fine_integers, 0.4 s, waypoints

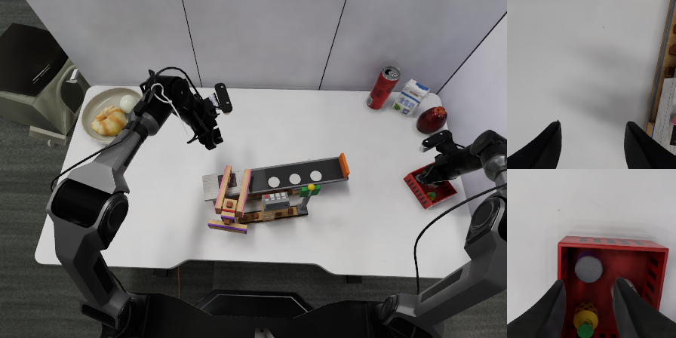R 363 -455 71, 15 9 -98, 52 -86 0, 31. L 417 122 172, 16 -28 -95, -93 -37 -5, 42. Camera 2 0 859, 42 3 -91, 4 -100 -1
36317,-45514,7097,-29730,-8295,-2671,3096,41666,12218,17228,24514,-16706,4480,4233

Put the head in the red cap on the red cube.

36313,-45500,7075,-29734,-8296,-2689,3018,42918,18703,16046,24997,-16028,4505,4298
